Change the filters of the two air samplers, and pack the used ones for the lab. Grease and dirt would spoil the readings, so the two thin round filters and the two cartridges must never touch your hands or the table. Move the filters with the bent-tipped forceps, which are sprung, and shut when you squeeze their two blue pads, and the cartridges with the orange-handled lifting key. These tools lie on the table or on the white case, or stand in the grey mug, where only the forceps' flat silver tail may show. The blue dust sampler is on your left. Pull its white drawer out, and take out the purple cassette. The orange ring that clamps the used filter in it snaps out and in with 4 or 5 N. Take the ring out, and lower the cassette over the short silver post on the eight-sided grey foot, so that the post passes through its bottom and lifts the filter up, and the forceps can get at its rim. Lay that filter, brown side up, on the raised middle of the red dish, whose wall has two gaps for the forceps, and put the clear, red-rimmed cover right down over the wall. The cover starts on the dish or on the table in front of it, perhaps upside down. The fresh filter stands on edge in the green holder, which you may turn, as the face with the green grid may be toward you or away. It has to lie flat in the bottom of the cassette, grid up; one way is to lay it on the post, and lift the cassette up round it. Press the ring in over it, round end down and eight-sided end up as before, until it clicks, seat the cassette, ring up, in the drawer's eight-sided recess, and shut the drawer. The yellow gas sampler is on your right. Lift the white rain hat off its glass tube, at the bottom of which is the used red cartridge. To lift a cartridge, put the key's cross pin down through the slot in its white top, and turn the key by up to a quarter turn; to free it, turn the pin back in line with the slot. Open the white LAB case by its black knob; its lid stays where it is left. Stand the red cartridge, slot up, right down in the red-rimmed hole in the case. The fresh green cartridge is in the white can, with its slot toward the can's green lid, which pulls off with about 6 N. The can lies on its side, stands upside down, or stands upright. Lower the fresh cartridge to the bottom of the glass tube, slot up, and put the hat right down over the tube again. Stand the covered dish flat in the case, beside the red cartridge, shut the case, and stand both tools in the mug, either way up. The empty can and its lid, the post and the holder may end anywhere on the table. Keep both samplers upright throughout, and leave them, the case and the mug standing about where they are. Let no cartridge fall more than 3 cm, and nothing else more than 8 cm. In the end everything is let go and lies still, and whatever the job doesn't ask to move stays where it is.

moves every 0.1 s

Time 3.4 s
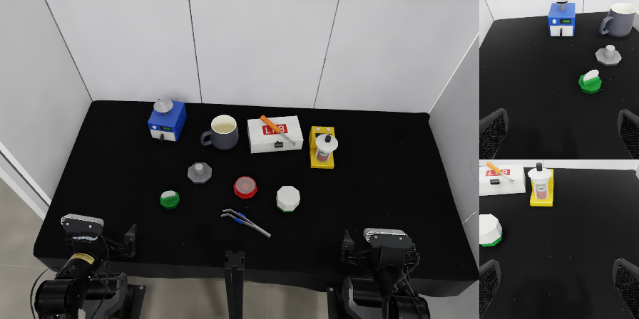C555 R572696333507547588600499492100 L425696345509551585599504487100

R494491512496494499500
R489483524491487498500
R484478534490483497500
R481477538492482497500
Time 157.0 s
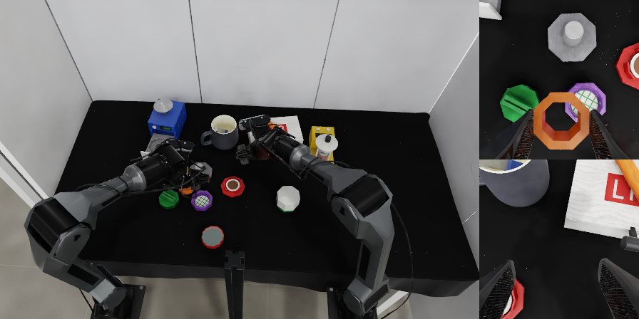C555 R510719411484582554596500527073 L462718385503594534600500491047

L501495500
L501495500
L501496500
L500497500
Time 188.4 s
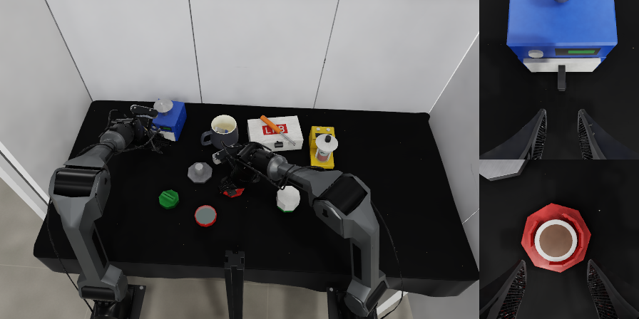C555 R496734389485595526585500552053 L434729430510586550598501478027

hold
R490497488499497500522
R480494477500493500522
R475493470500490500511
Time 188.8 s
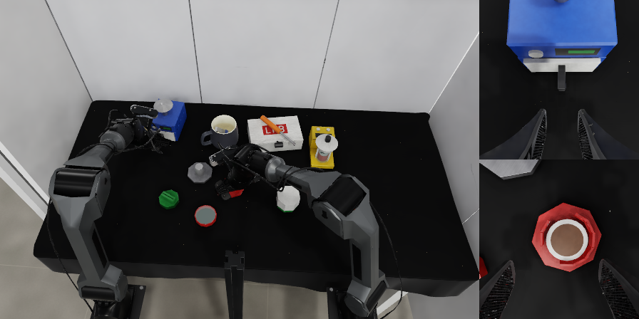C555 R493733386483595526583500555074 L434729430510586550598501478027

R473491465499488499523
R474489465499488499522
R476487467500489499510
R484490475500492500500
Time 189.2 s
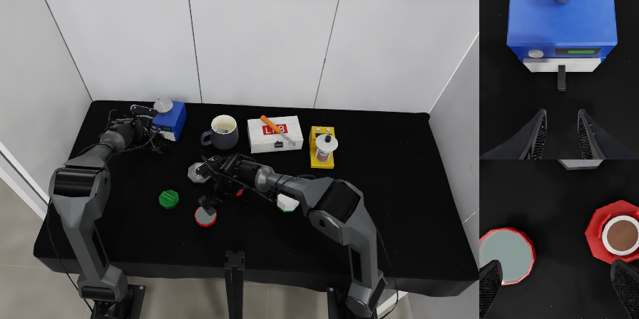C555 R484732377481595523576500564096 L434729430510586550598501478027

R487491479500494500500
R489491482500494500500
R489491482500494499500
R491492483500495499500
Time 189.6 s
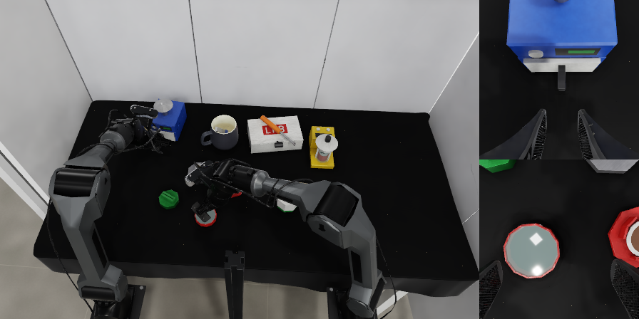C555 R479730372478595522572500570096 L434729430510586550598501478027

R493493485499496499500
R495495487499496499500
R496496488499497499500
R496496488500497499500
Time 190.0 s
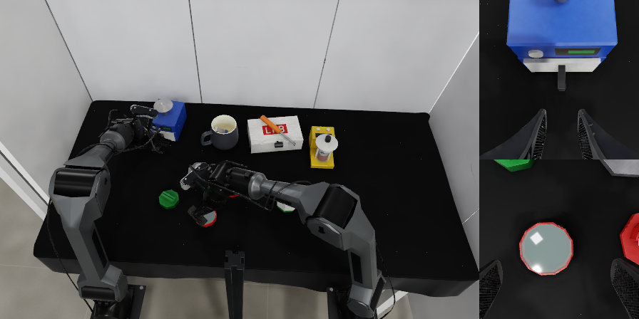C555 R477729369477595521569500572096 L434729430510586550598501478027

R496496488500497499500
R496497490500497499500
R498497493
R500497495
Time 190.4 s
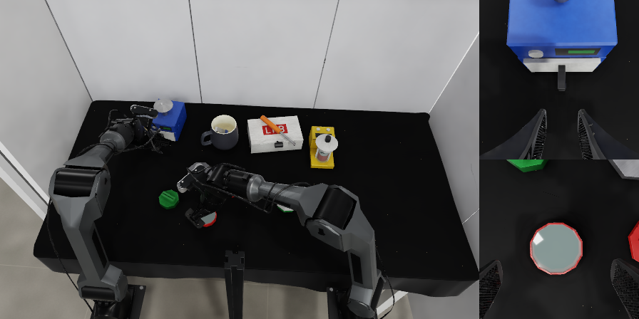C555 R475728367476595521568501574096 L434729430510586550598501478027

R502498495
R502499495
R502499495
R502499495
R502499496
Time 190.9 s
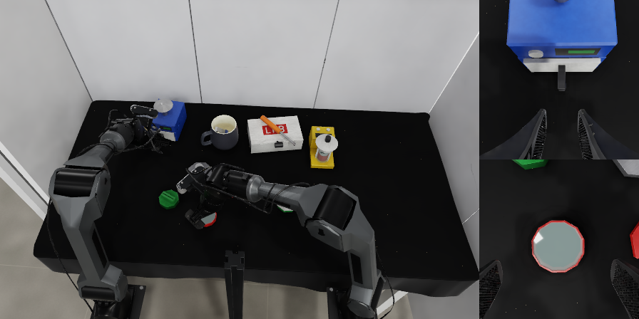C555 R475728366477595520567500574096 L434729430510586550598501478027

R501499498
hold
hold
hold
hold
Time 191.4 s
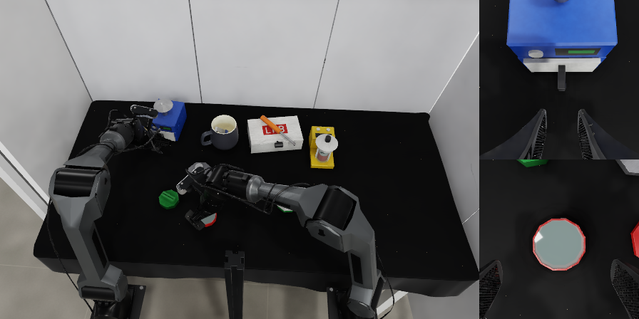C555 R475728366478595520567500574096 L434729430510586550598501478027

hold
hold
hold
R498514504500500500479
R495528508500500499479
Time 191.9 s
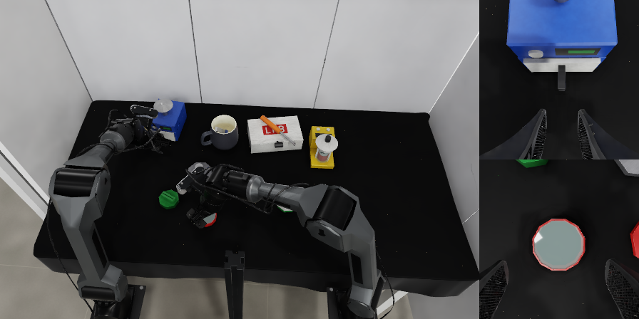C555 R475729366477595521567500574081 L434729430510586550598501478027

R494531509500500499490
R495532508
R495528507
R496522507
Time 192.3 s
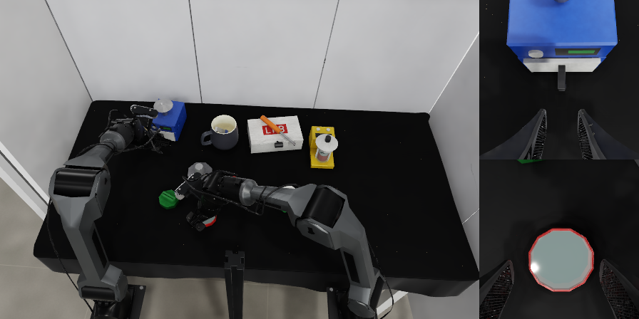C555 R473737367478595520566499575076 L434729430510586550598501478027

R498518506
R500513505
R500509505
R501508504
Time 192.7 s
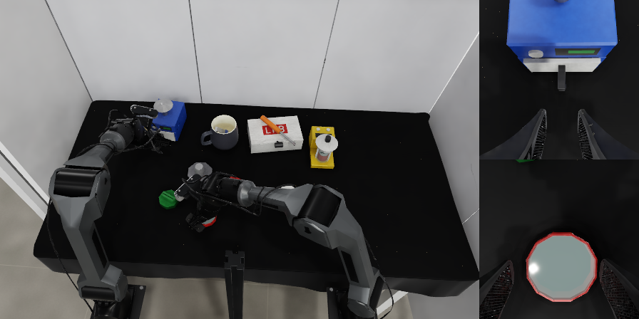C555 R473739368478595520566499575076 L434729430510586550598501478027

R501507504
R501507504
R501507504
R501506503500502500477
R501504502500501500477
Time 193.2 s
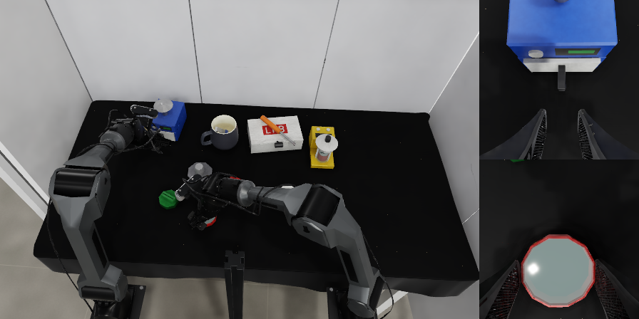C555 R473740369478595521566499575063 L434729430510586550598501478027

R500502501500501501490
R500501500500500500492
R500501500499500500492
R501501500499500500492
hold
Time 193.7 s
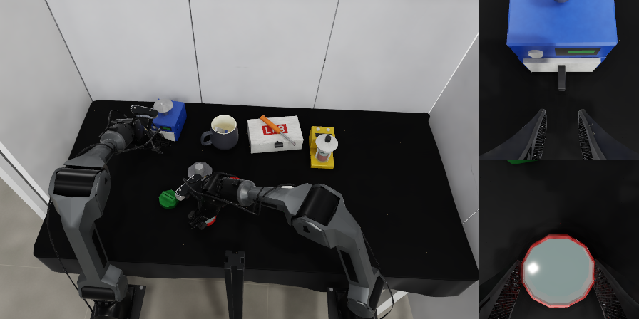C555 R473740369478595521567499575061 L434729430510586550598501478027

hold
R501495499
R501488499
R501475498
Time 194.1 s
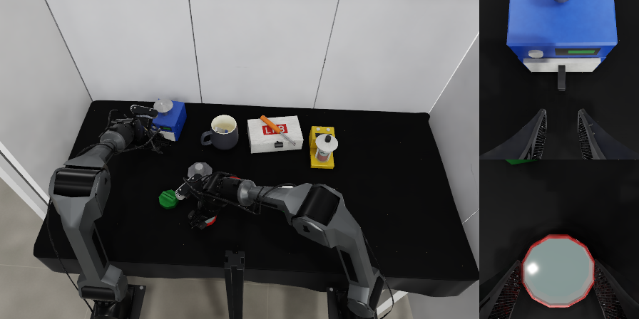C555 R473740369478595520567500574061 L434729430510586550598501478027

R500461497
R509459507501503501490
R519464517501507502490
R526471524501510502490
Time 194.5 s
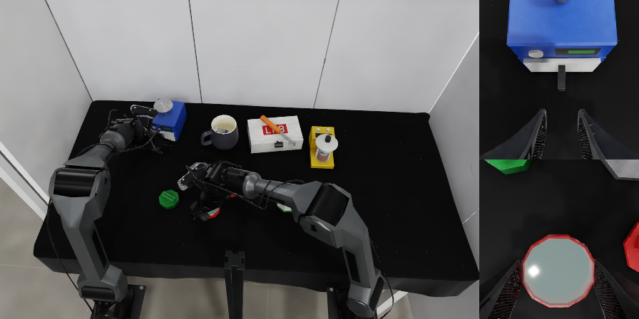C555 R476732371479596521569499572061 L434729430510586550598501478027

R530481527501511501490
R532490526500512500490
R531495524500511500490
R521495516500508500490
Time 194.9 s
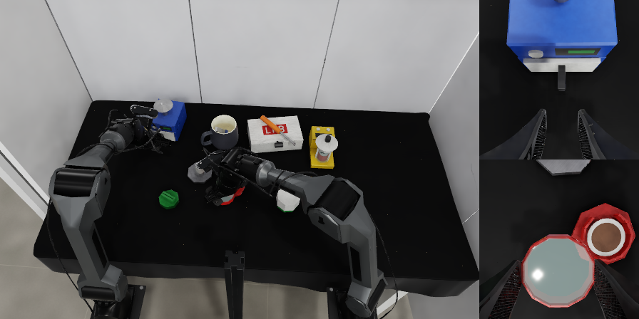C555 R488730381483596523579499561061 L434729430510586550598501478027

R516497513501506501490
R512498512502505502490
R511500511502505502490
R509498511502505502490
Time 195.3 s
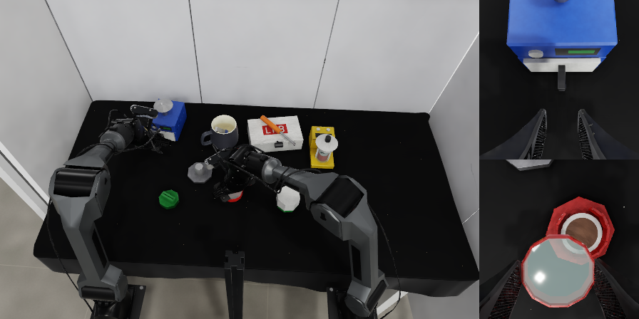C555 R493733385485596523583499556061 L434729430510586550598501478027

R506497510502504502490
R505496508502503502490
R504496507502502501490
R504497507502502501490
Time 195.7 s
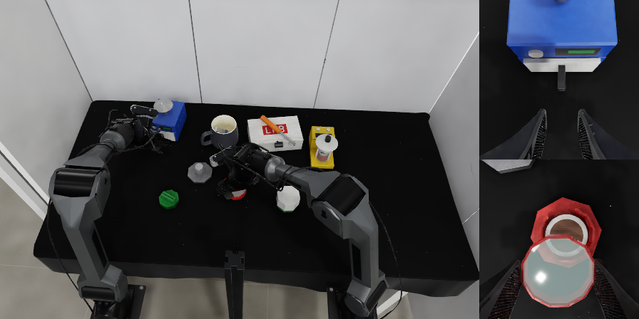C555 R495734387485596524585500553061 L434729430510586550598501478027

R503497507502502501490
R503498507502502501490
R502497505
R500497503
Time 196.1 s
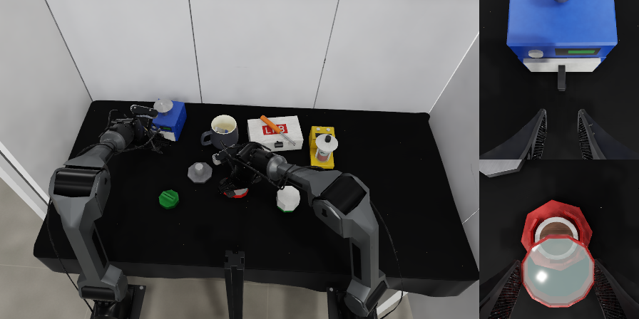C555 R497734388485596525586500552061 L434729430510586550598501478027

R499496501
R498496501
R498496501
R498495501
R498495501
R498496501
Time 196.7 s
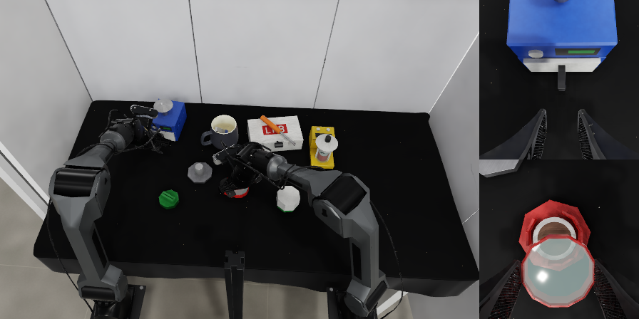C555 R497735389486596525586499551061 L434729430510586550598501478027

R498496501
R498496501
R499496501
R499497501
R499497501
R499498500
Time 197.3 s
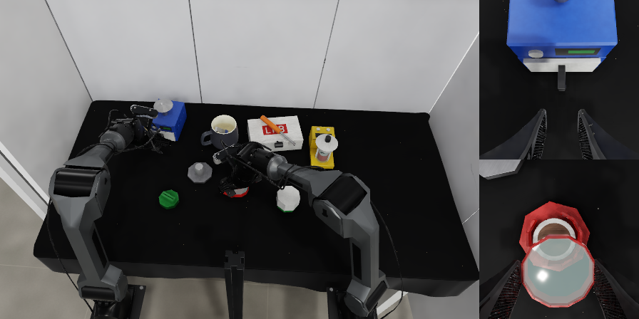C555 R497734389485596526586499551061 L434729430510586550598501478027

hold
hold
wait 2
R496500503
R494499506
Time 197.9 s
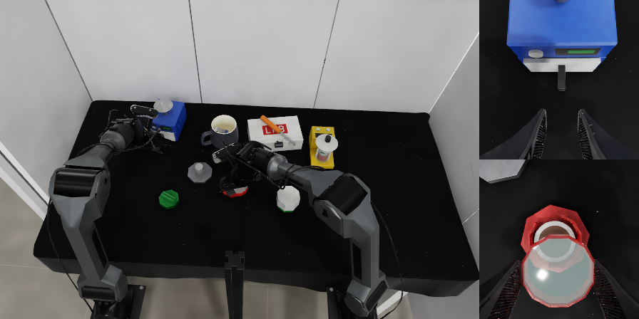C555 R496733389485595526586500551061 L434729430510586550598501478027

R493500508
R495504505
R498507503497499497490
R498507503497499497490
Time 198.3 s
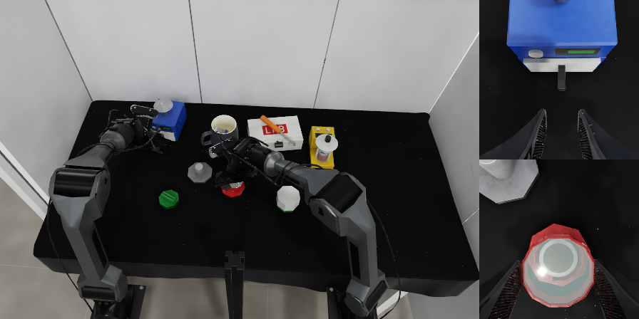C555 R493731393483594528586500551061 L434729430510586550598501478027

R498507503497499497490
R500507502497499497490
R502507499497500497490
R503508498497500498490
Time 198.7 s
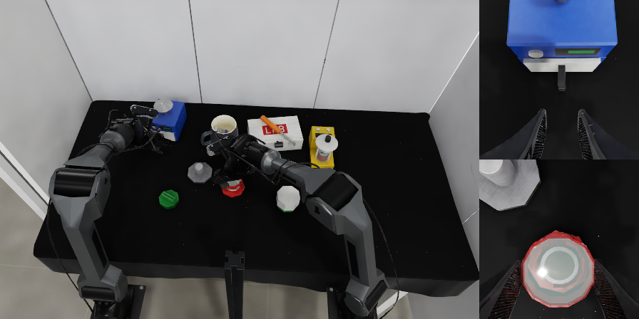C555 R492731394484595528586500551061 L434729430510586550598501478027

R503508497497500498490
R503508497497500498490
R503508497497500498490
R502506497498500498490
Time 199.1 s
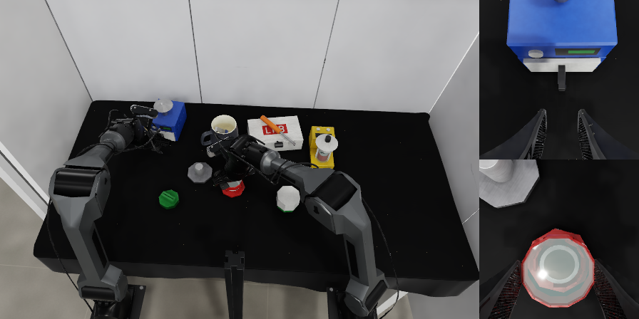C555 R492732394485595527586499551061 L434729430510586550598501478027

R501503498
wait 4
R501500501
hold
R500504501
R500507500
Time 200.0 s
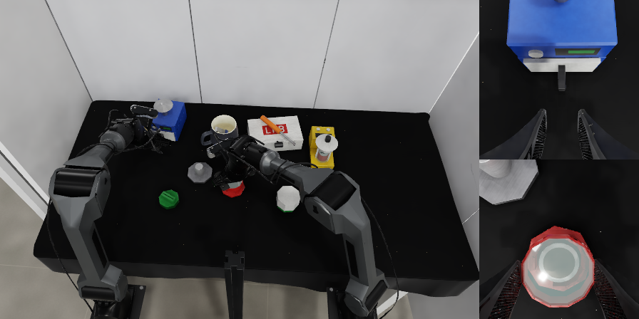C555 R493733394486596526586499551061 L434729430510586550598501478027

R500510501
R500511501
R500511501
R500509501
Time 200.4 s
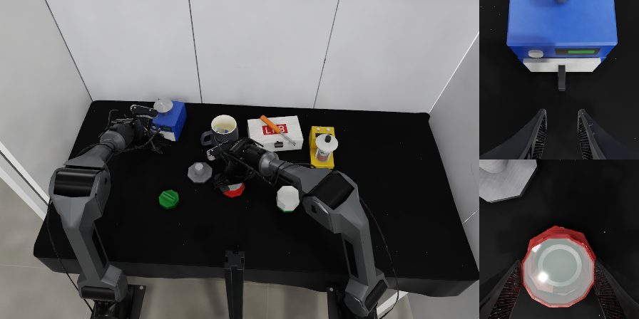C555 R492736393486596525586499552061 L434729430510586550598501478027

R500508501
R500508501
R500507501
R500505501
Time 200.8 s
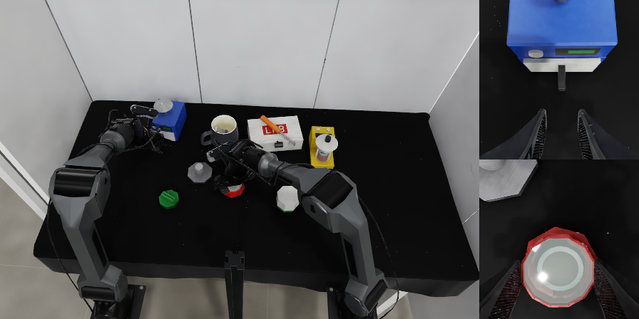C555 R492738393486596525586499552061 L434729430510586550598501478027

R501503501
R501502501
R501502501
R500502501
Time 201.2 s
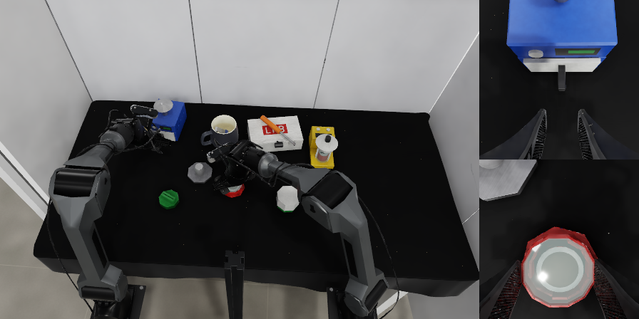C555 R492738393485596525585499552061 L434729430510586550598501478027

R500501501500500500515
R500500501500500500515
R500500500500500500509
R500500500
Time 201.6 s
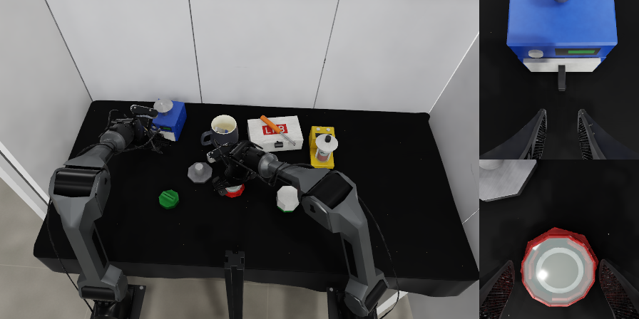C555 R492738393485596526585499552075 L434729430510586550598501478027

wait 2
R502489497
R503478494
R505469491
R505463490
R503472493
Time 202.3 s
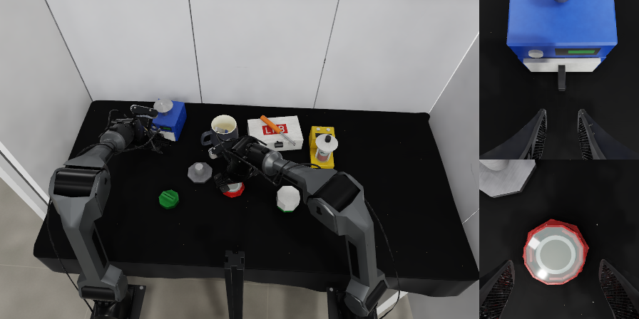C555 R494732392486596526586499551075 L434729430510586550598501478027

R500482495
R499491495
R498493495
R498493496
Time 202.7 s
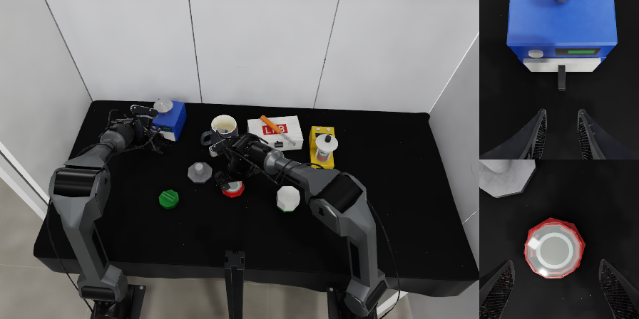C555 R495729392486596526586498551075 L434729430510586550598501478027

R498493496
R498494497
R498496498
R499498499
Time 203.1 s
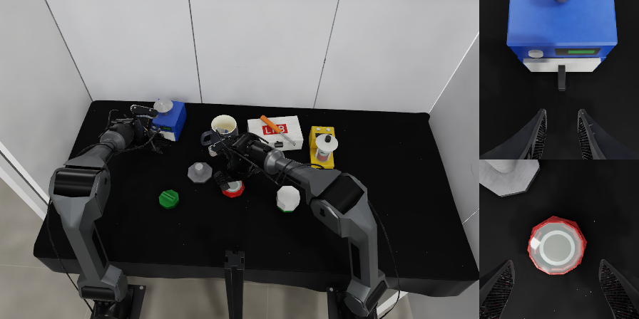C555 R494728391486596526586499552075 L434729430510586550598501478027

hold
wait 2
R514495504501502501500
R527491508503505501500
R537489511505507501500
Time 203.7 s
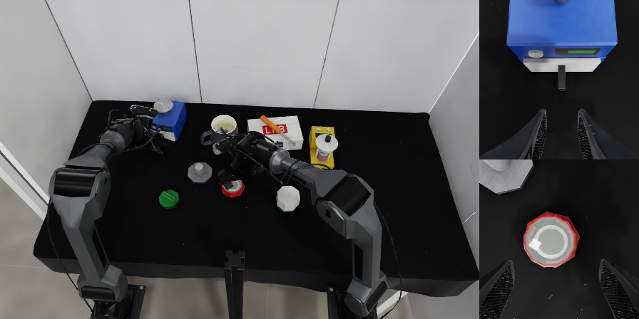C555 R497726391485595527586499550075 L434729430510586550598501478027

R542489515506509502493
R543489516507509502493
R543490516507510502500
R542490516506510501495
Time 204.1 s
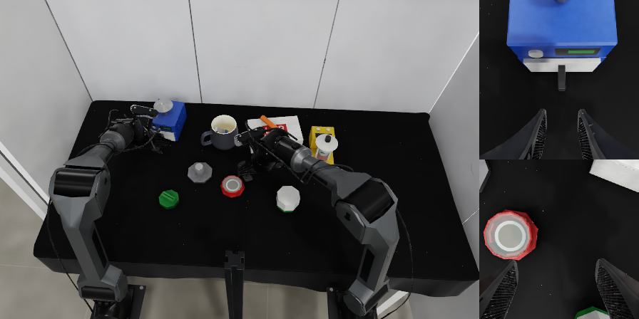C555 R512720395486593534591498541067 L434729430510586550598501478027

R542489516506510501495
R542489516506509501500
R543489516507509502495
R543489515507509502500
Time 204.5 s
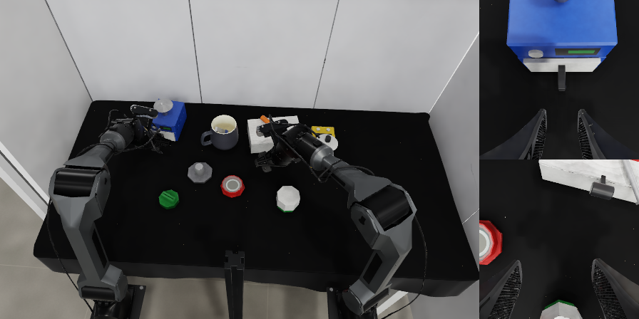C555 R524716399488591540595498531061 L434729430510586550598501478027

R542490515507508501500
R542490515507508501500
R543489515506508501500
R542489514506508501500
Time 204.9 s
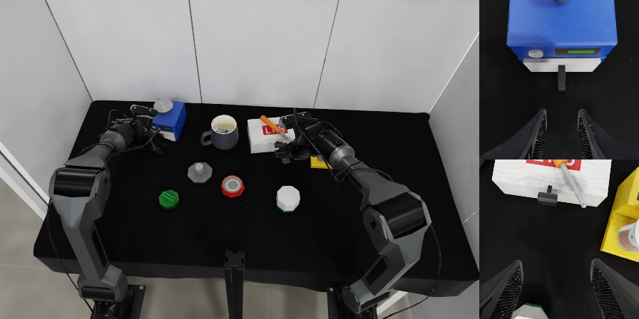C555 R537712403491588547598498521059 L434729430510586550598501478027

R542489514506508501500
R541490513506508501500
R539491513506508501500
R528494509505506501500
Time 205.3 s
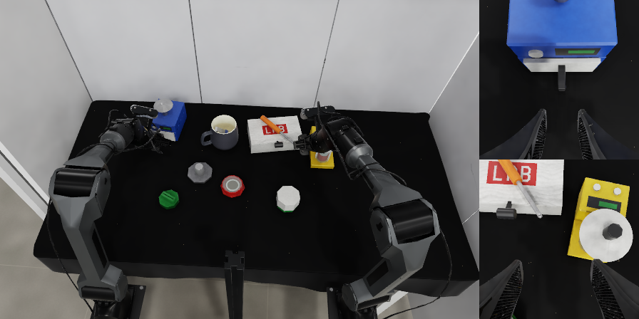C555 R552707407496584554599499511059 L434729430510586550598501478027

R523495508504505501500
R520496507503504501500
R520496507503504501500
R518496508504503501500
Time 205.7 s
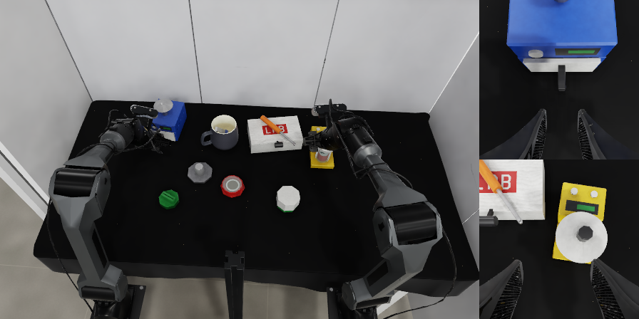C555 R558706408497583555600499506059 L434729430510586550598501478027

R515495508504503501500
R512496507503502500500
R511497506503502500500
R511496506503502500500
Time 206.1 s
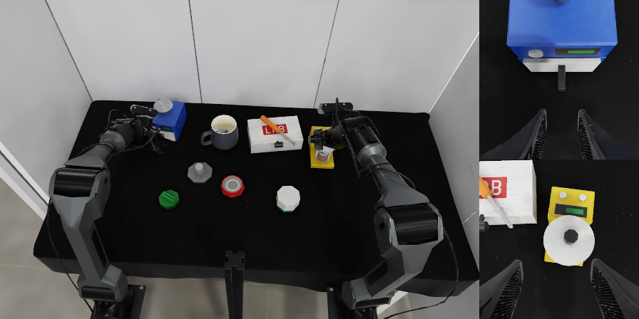C555 R561705409499582557600499504059 L434729430510586550598501478027

R511495507503502500500
R511495507503502501500
R508496506503501500500
R505497505
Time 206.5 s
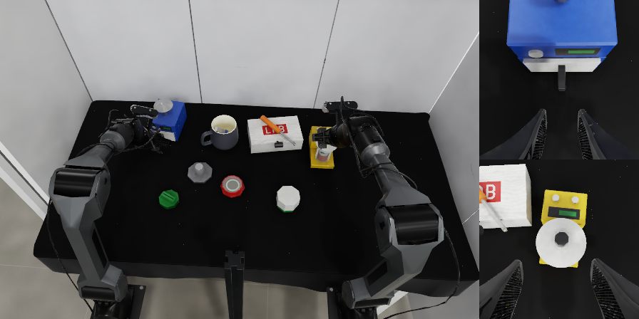C555 R564704410499582557600500502059 L434729430510586550598501478027

R503498505
R503498505
R503498505
R503498504
R503498503
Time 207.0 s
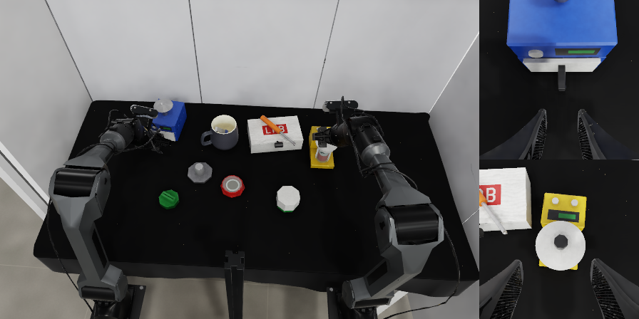C555 R564703410499581559600500502059 L434729430510586550598501478027

R502499502
hold
hold
hold
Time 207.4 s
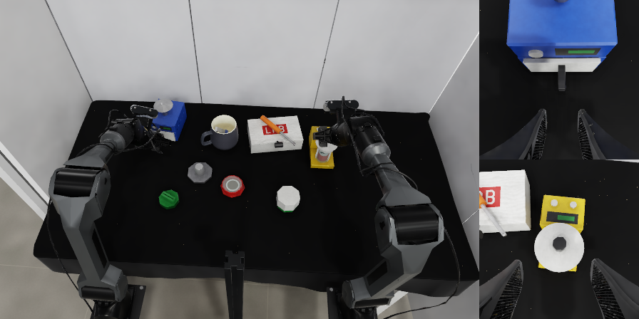C555 R565703411499581559600500501059 L434729430510586550598501478027

R501512509500501500470
R501524518500501500470
R501527519500502500484
R501527516
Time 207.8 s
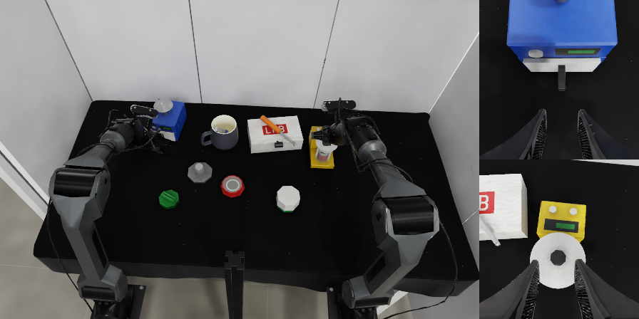C555 R565708416500580561600499501030 L434729430510586550598501478027

R500524513
R500521509
R500517506
R500511503
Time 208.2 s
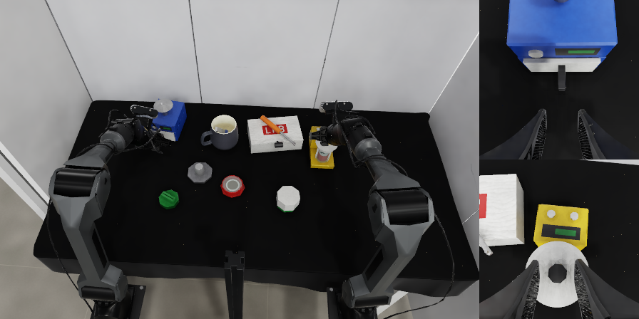C555 R565713419500579561600499501030 L434729430510586550598501478027

R500508501
R500507500
R500506499
R500506499
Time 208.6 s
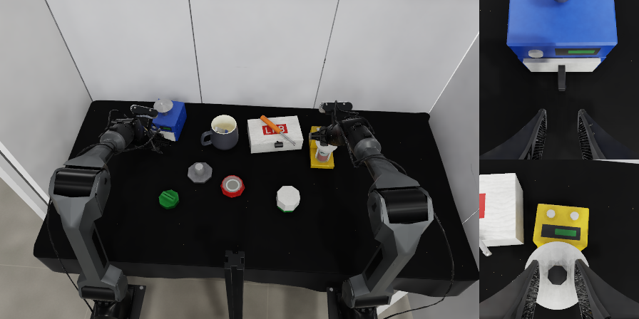C555 R565713419500580560600499501030 L434729430510586550598501478027

R500505499
R500504499499500501479
R500503499499500500479
R500502499499500500491
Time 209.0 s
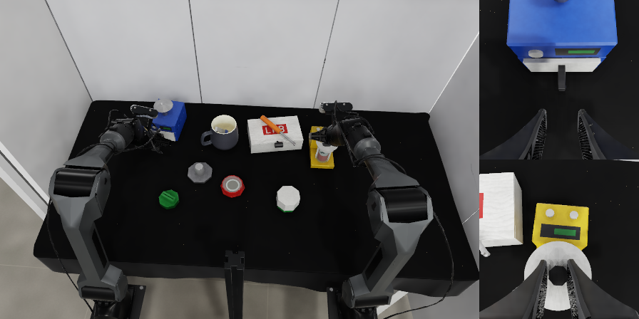C555 R565714419500580560600500500016 L434729430510586550598501478027

R500502499499500500493
R499502499499500500493
R499502499499500500493
R499502499
R499502499
R499496499
R499491498
R499486498
R500481499
